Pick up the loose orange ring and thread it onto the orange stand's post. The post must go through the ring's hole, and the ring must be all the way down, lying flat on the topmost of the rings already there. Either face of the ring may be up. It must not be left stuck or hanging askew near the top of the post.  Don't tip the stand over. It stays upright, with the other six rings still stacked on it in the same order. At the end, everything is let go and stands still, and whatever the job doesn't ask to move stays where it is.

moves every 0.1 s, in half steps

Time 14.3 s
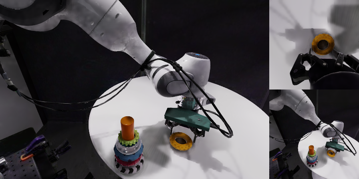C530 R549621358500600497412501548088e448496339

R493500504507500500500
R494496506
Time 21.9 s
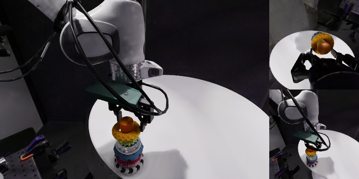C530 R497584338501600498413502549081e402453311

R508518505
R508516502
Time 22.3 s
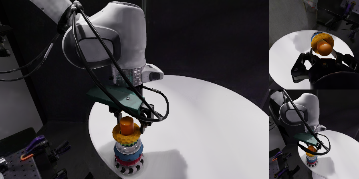C530 R497586339500600500412500548081e403453312

R508500502
R506496501
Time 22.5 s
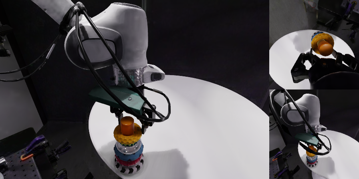C530 R498587339500600500412500548081e404454313

R500496500
R497496499
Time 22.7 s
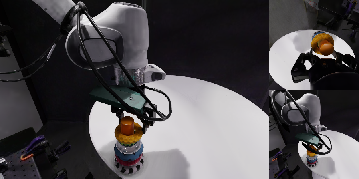C530 R498587339500600499412500548081e404454313

R494496499
R494496499
R494496499
R494496499
R494496499
R494496499
R496496501
R497496499
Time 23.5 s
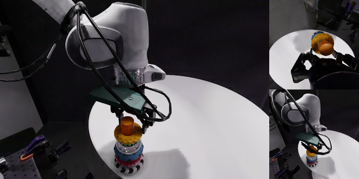C530 R498587339499600499412500548081e404454313

R497496499
R497496499
R498496501502500499514
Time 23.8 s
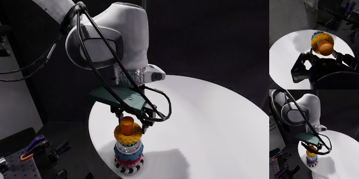C530 R498587339499600499412500548081e404454313

R498496501502500499508
R498496501502500499508
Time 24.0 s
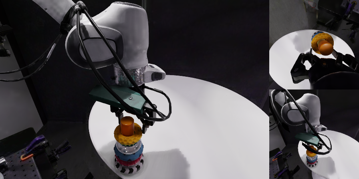C530 R498586339500600500412500548086e404454313

R498498501502500499505
hold
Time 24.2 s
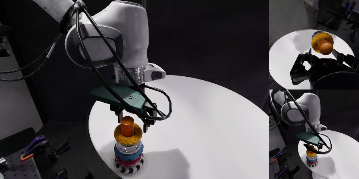C530 R498586339500600500412500548089e404454313

hold
R499464506
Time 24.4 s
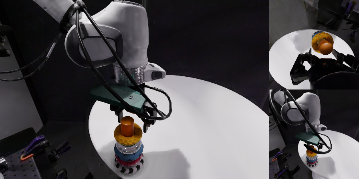C530 R498586339500600500412500548089e404454312

R503424512
R507378517
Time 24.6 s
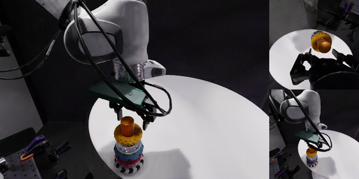C530 R498582340499600501412499547089e402453311

R512344518
R512378511
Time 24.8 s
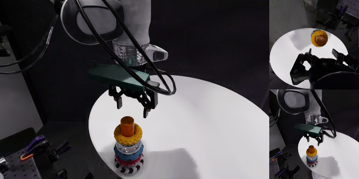C530 R498570342499600503411497546089e397452308

R511426502493504497500
R508476495491504497500
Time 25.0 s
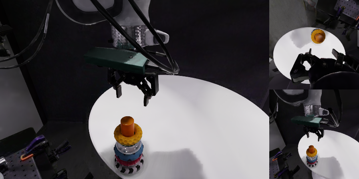C530 R498563343499600504411497546089e394451305

R509506492489504498500
R510514493490504499500
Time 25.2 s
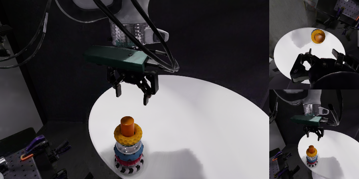C530 R498563342500600504411498546089e393451305

R511514495490504499500
R509512496492504498500
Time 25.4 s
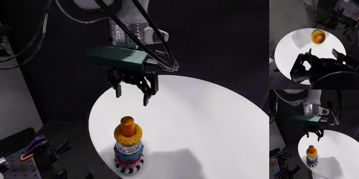C530 R498563342500600502412499547089e393451305

R511510498494502499500
R510506501
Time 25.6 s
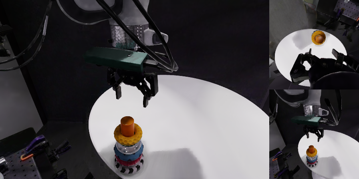C530 R498564341499600500412499547089e394451305

R511502502
R511498502
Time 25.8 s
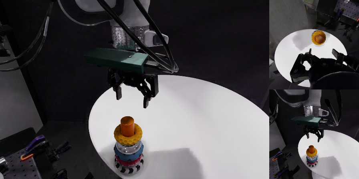C530 R498565341499600500412500547089e395451306

R511496502
R507498503
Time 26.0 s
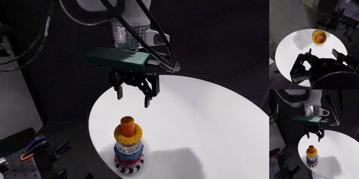C530 R499564342500600500412500547089e395451306

hold
hold
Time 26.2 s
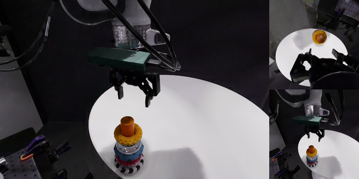C530 R500564342500600500412500547089e395451306

hold
hold
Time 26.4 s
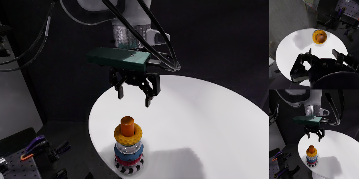C530 R500564342500600500412500547089e395451306

hold
hold
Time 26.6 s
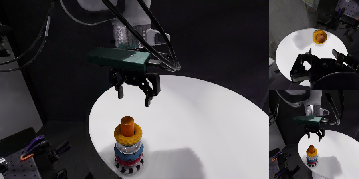C530 R500564342500600500412500547089e395451306

hold
hold
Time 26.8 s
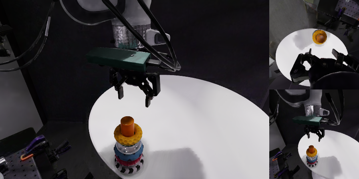C530 R500564342500600500412500547089e395451306

hold
hold
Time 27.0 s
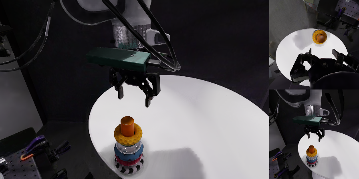C530 R500564342500600500412500547089e395451306

hold
hold
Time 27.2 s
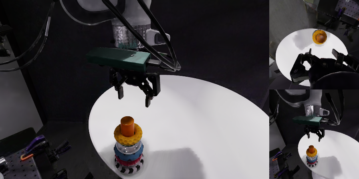C530 R500564342500600500412500547089e395451306

hold
hold
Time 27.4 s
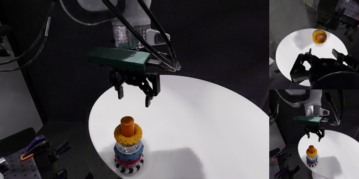C530 R500564342500600500412500547089e395451306

done
